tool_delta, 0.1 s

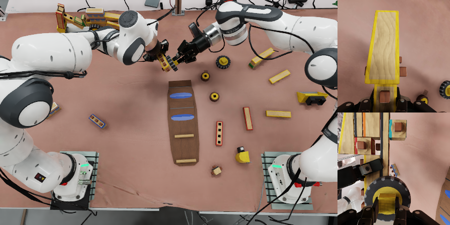R 15 860 550, -83 32 -45, 42 90 -13, 28. L -60 874 583, 26 94 21, 82 -33 47, 32. Camera 1057, -2 95 31, 100 3 0

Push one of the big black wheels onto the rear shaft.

R500500500500500500472 L500500500500500500468
